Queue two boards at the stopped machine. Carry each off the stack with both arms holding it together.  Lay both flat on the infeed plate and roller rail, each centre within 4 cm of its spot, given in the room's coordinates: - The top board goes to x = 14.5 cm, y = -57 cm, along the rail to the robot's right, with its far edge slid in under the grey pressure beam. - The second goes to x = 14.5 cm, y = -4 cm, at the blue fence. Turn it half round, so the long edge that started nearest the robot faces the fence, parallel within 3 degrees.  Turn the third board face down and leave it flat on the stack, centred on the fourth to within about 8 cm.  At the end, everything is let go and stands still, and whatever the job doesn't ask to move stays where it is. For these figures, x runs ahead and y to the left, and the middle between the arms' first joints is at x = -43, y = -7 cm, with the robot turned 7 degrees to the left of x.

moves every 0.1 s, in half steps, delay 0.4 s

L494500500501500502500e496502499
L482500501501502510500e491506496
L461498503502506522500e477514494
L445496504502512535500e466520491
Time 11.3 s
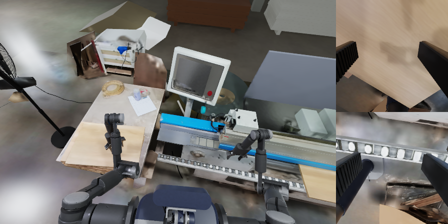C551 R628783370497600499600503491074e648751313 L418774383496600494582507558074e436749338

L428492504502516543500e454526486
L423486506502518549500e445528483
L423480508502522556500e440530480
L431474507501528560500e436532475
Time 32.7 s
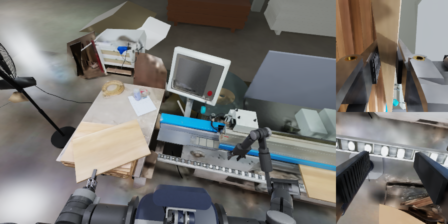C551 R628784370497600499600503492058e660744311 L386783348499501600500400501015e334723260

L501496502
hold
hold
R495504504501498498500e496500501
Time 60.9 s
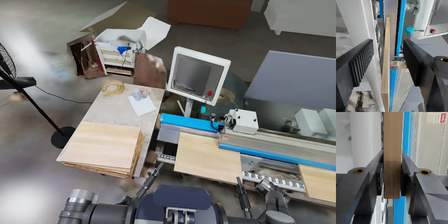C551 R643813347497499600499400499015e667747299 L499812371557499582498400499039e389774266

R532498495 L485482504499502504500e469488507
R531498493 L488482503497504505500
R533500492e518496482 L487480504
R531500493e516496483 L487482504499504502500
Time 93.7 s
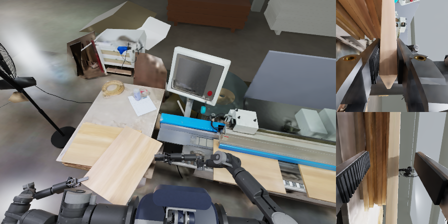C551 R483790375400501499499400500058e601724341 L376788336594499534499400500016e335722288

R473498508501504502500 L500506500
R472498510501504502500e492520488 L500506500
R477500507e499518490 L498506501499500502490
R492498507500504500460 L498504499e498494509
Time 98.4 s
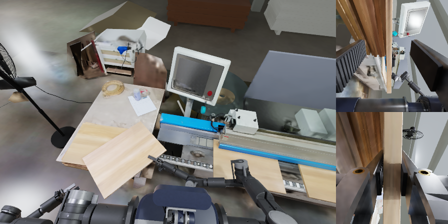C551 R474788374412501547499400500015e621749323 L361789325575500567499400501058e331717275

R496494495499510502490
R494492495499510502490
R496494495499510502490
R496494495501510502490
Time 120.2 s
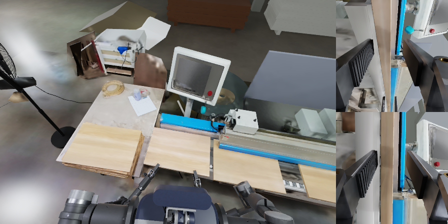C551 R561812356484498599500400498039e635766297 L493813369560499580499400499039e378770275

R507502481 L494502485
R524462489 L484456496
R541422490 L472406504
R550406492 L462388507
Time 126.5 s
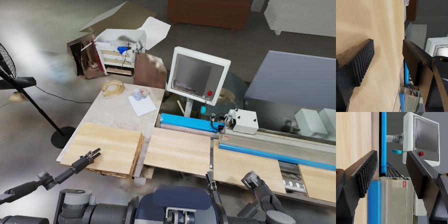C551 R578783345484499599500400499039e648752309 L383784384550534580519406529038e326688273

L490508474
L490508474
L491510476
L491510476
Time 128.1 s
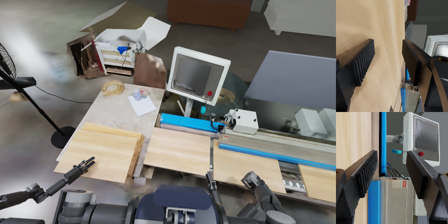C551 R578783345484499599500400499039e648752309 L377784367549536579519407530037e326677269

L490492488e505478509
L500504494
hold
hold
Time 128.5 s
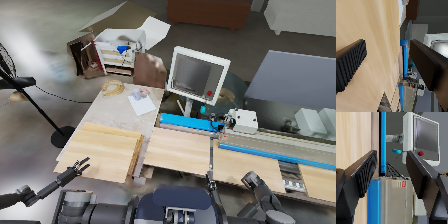C551 R578783345484499599500400499039e648752309 L374773359550537579519407531058e328666266

hold
L503502495e499500504
L508506479500500494500e498506513
L512510455501500489500e497514524
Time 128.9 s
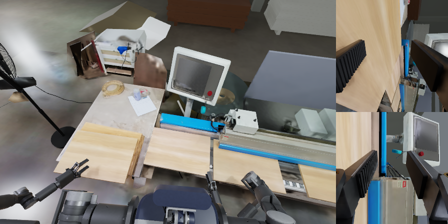C551 R578783345484499599500400499039e648752309 L374774358550537578519407532058e328665268

L508514435502498487500e496520530
L501514423502496485500e495528533
L490514415500494487500e494532529
L481510414501490489500e496532522
L477502421502490493500e496532516
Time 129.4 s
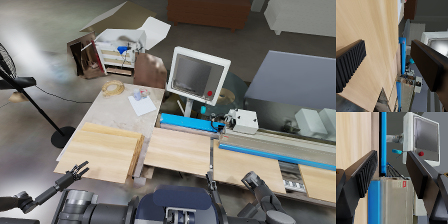C551 R578783345484499599500400499039e648752309 L376773353551532580514405529058e328666271

L477502434501490496500e496526509
L483502457499494498500e497518505
L494504481e498508501
L500504494
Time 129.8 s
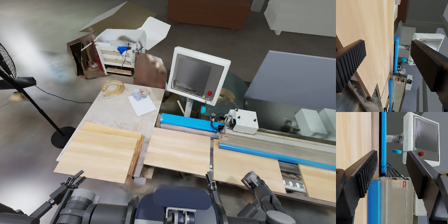C551 R578783345484499599500400499039e648752309 L372772336549524584504403525058e327672276

hold
hold
hold
L501506504502498499500e498514494
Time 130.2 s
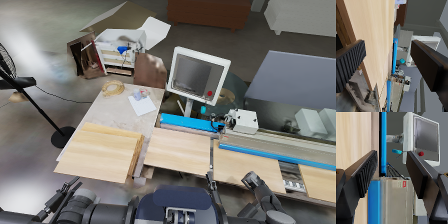C551 R578783345484499599500400499039e648752309 L370773330547523585502403525058e326675277

L504520507510492499500e495546483
L510538512518486497500e494588466
L512554513522480496500e499620452
L514564511522472496500e509636439
L510568499520468496500e522638431
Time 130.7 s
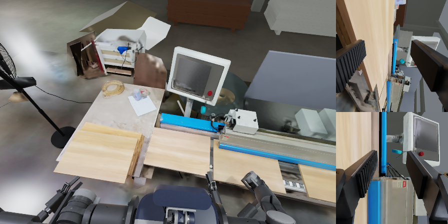C551 R578783345484499599500400499039e648752309 L370774331544521587503402522058e326681274

L508564491516468499500e530626433
L505552488511472501500e534598444
L505534490506482498500e525560464
L503516495501492498500e512526484
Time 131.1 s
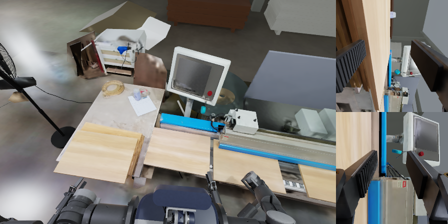C551 R578783345484499599500400499039e648752309 L372786334528505596499400506058e328702265

L502504499
hold
hold
hold
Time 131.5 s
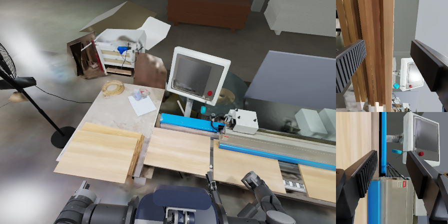C551 R578783345484499599500400499039e648752309 L373793332514500599499400500058e332718257

L501500512
L502500522
L504498528
L502498520
L502498520
L503498526
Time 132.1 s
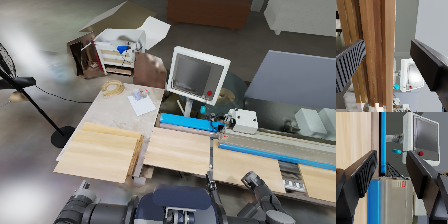C551 R578783345484499599500400499039e648752309 L373794333514501599499400501058e332718256

L505498530
L505498530
L503498526
L503498526
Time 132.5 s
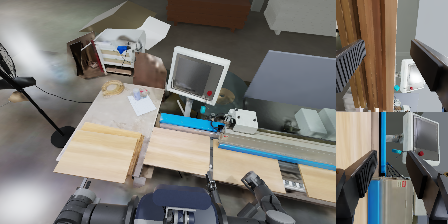C551 R578783345484499599500400499039e648752309 L373794338514501599499400501058e332718258

L504498528
L504496528
L503498524
L502498522
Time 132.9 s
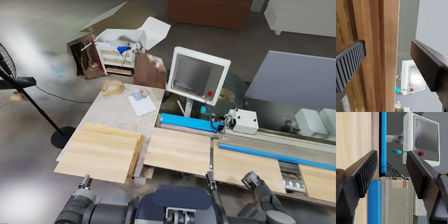C551 R578783345484499599500400499039e648752309 L374794343514501599499400501058e332718259

L502498520
L501498510502502499460
L501498504502502499460
L501500502501500502460
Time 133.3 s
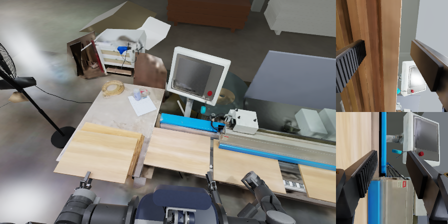C551 R578783345484499599500400499039e648752309 L375794349514501599499400501058e332719260

L500500500500500500472
L500500500499500498486
L500502500500500500486
L500500500500500500486
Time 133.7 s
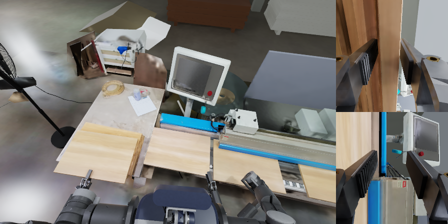C551 R578783345484499599500400499039e648752309 L375793351514500599500400500015e332719261

L500466500
L500432500
L498452501
L498482501
L499496502
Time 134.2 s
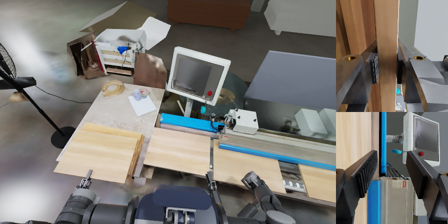C551 R578783345484499599500400499039e648752309 L375792351514500599500400500015e331718261

L501496502
L501494502
L501494502
L501496502
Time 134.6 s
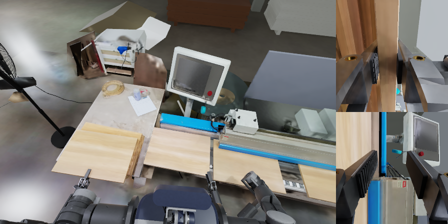C551 R578783345484499599500400499039e648752309 L374787350514503599501400503015e329710262

L501496502
L501478510496512499490
L503462518490524501490
L500452521489528505490
L496452522490528507490
L497446526488530508490
L498442528486534510490
L498438530486532510490
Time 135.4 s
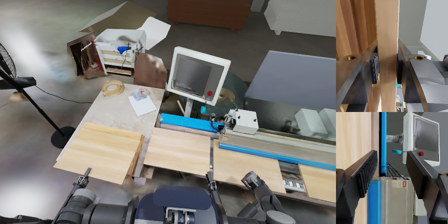C551 R578783345484499599500400499039e648752309 L375783352528510596502400510015e327698267

L496438530487530512490
L498438530487530514490
L498438530489528514490
L499436532488526516490
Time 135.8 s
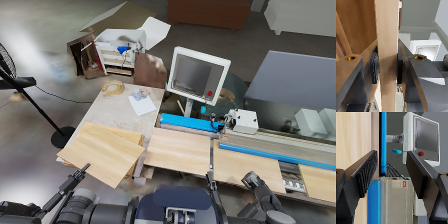C551 R578783345484499599500400499039e648752309 L376775355546521586508402519015e326678274

L501434533487528518490
L499428534485528521490
L500426535485528521490
L500424537484526525490
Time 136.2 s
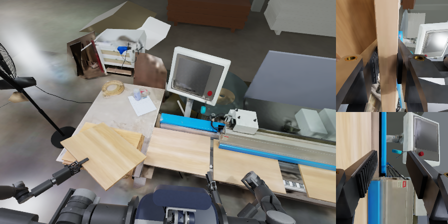C551 R578783345484499599500400499039e648752309 L375763361562536570522407529015e332654282

L501424539481522528490
L501422539480516531490
L501422539480514533490
L500428537482508532490
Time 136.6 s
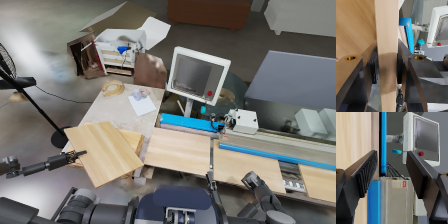C551 R578783345484499599500400499039e648752309 L375750366567550554538414533015e343636290

L500432537483504534490
L501436533481502535490
L501442531481504535490
L500450527481502535490
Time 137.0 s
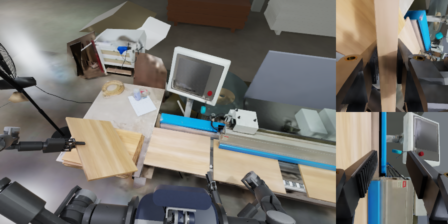C551 R578783345484499599500400499039e648752309 L375735374560571538558429541015e365617303

L499456525481502535490
L500464521480502533490
L499468519480504533490e611516553
L498476515478502533490e610526556
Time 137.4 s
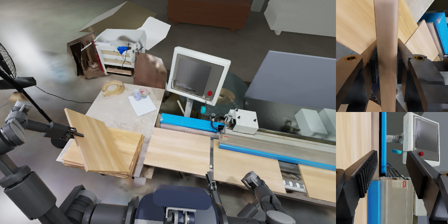C551 R578783345484499599500400499039e648752309 L374721380539589524574454550015e393607313

L498484513479502535490
L498490509482502530490
L500494506484502525490
L501496504492484515490e557532531
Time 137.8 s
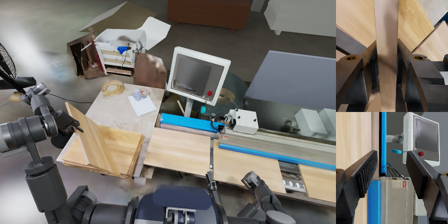C551 R578783345484499599500400499039e648752309 L375715383521597512581476554015e412608321

L501498502497468505490e540526524
L496498501499448502490
L496498501501438502490
L496498501501424502490
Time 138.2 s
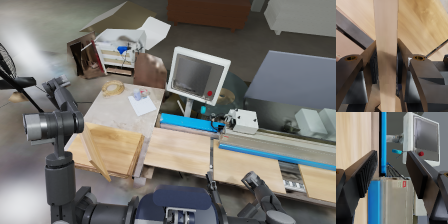C551 R578783345484499599500400499039e648752309 L375714385503600500582498557015e427613328

L498498501501418502490
L498498499498412501490
L498498501498412501490
L496500501501410502490
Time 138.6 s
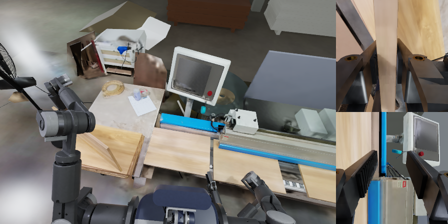C551 R578783345484499599500400499039e648752309 L375714385502600500545499589015e433618333

L496498501501412502490
L498498499499410502490
L498498499498410501490
L496498501500412500490
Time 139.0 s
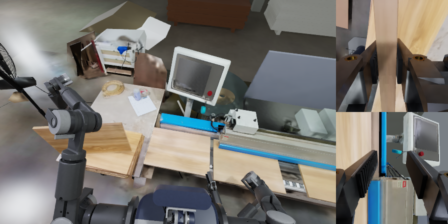C551 R578783345484499599500400499039e648752309 L375714385502600499485501599015e436622336

L496500501501412502490
L498500501499414502490
L498498501501414502490
L496498501501424502490e503506503
